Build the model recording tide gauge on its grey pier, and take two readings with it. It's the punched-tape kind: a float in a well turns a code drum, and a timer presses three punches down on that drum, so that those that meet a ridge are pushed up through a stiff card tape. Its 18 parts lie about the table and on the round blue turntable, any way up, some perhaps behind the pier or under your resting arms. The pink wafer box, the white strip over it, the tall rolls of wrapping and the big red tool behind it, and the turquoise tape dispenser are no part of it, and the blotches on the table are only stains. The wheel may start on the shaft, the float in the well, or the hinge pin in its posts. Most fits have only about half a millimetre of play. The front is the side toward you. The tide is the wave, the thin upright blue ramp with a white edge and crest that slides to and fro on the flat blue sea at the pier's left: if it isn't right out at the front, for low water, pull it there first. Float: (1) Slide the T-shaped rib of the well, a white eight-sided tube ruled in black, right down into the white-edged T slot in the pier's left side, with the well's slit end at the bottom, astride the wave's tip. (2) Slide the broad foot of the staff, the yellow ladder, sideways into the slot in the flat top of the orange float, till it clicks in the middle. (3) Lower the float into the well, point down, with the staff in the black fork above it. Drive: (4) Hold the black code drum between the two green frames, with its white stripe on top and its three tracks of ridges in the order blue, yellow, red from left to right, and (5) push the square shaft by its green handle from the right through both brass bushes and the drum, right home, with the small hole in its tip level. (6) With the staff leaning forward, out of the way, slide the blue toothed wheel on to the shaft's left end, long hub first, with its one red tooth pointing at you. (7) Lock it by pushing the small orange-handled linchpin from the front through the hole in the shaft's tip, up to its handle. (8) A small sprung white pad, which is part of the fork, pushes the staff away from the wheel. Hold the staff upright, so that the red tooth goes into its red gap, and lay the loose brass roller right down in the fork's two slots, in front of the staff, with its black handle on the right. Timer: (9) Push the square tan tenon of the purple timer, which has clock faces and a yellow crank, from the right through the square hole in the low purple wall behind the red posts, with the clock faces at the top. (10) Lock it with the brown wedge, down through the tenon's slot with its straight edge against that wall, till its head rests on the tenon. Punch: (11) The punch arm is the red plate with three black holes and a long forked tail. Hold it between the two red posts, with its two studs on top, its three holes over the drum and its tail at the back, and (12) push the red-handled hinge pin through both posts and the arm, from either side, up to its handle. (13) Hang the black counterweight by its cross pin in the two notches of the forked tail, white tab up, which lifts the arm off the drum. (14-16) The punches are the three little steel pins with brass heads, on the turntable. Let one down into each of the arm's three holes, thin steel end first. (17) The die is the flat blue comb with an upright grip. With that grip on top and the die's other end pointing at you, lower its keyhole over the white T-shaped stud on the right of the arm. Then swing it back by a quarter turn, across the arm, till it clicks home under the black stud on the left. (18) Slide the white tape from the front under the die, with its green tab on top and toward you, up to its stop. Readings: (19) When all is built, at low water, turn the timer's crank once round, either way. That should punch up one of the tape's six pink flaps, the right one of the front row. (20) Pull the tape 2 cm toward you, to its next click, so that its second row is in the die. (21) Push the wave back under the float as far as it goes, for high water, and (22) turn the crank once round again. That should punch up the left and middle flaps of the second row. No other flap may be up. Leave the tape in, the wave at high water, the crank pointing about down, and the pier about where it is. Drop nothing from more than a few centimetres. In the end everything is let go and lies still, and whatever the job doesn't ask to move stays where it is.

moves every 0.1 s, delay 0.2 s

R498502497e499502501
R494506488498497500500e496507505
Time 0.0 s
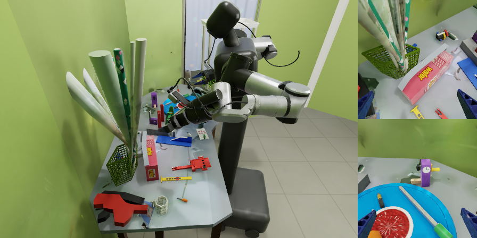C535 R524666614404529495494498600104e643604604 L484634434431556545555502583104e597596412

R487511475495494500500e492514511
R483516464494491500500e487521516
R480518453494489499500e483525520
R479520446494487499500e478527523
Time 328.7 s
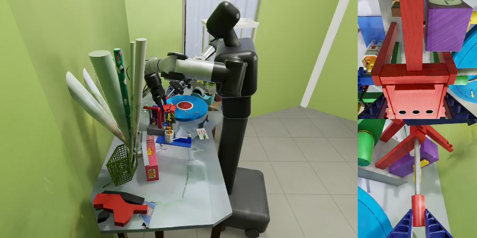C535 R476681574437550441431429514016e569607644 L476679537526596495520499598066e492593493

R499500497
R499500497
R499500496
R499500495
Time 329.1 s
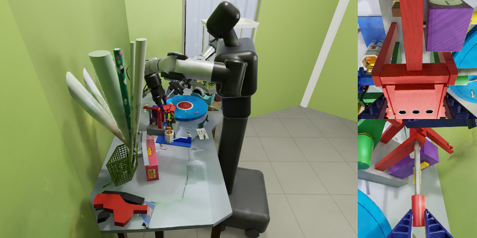C535 R476681572437550441431429514016e569608644 L476679537526596495520499598066e492593493

R500499497
hold
hold
hold
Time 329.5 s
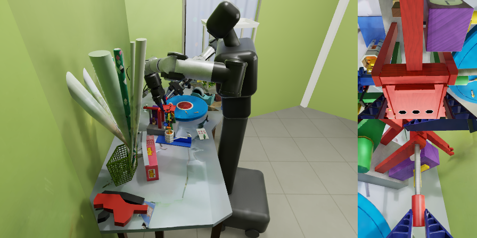C535 R476681571437550441431429514016e569609644 L476679537526596495520499598066e492593493

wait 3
R499500497
R499500496
R499500495
R499500496
R499500495
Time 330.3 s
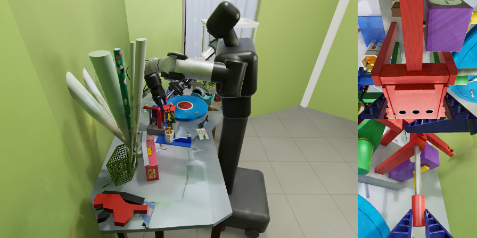C535 R475681570437550441431429514016e568610643 L476679537526596495520499598066e492593493

R499500495
R499500495
R499500496
R499500498
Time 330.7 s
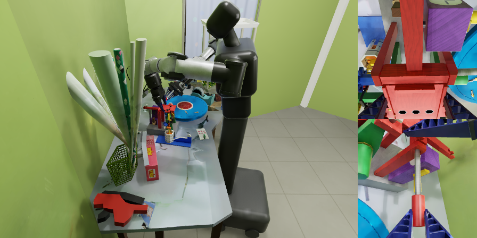C535 R475681569437550441431429514016e568610643 L476679537526596495520499598066e492593493

hold
hold
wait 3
L500500500500500499517
L500500500500500499517
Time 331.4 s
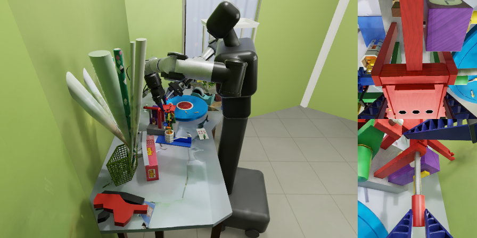C535 R475681568437550441431429514016e567611643 L476679537526596495520499598066e492593493

L500500500500500500514
hold
hold
hold
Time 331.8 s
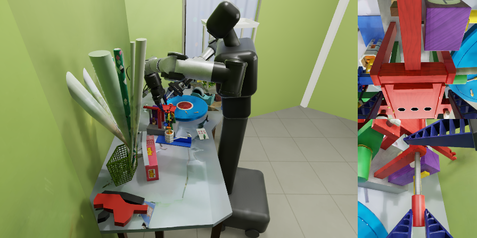C535 R475681568437550441431429514016e567611643 L476679538527596495520499598082e493593493

hold
L498494499
L496487500
L494479502
L494476503
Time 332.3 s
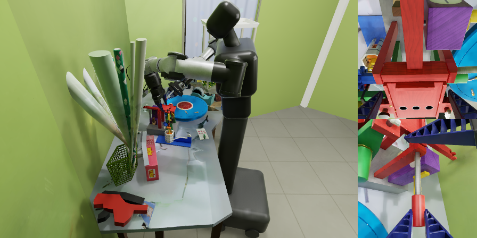C535 R475681568437550441431429514016e567611643 L475677537527596495520500598082e493593493

L497485503
L499495502
L502500501
L502500502
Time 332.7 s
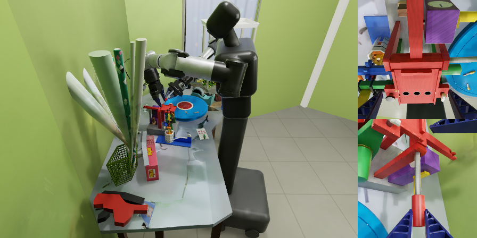C535 R475681568437550441431429514016e567611643 L473671537526596495520499598082e493590494

L502500502
L501500501
L501499501
hold
hold
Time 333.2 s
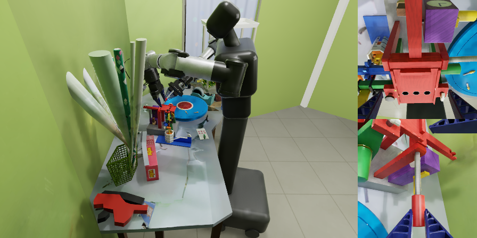C535 R475681568437550441431429514016e567611643 L474671538527596495520499598082e493590493

hold
L500499496e499499497
L499497487e496496487
L496494474499499500500e492491473
L498493464e491489463
L502492457e492487454
L506491455e496486450
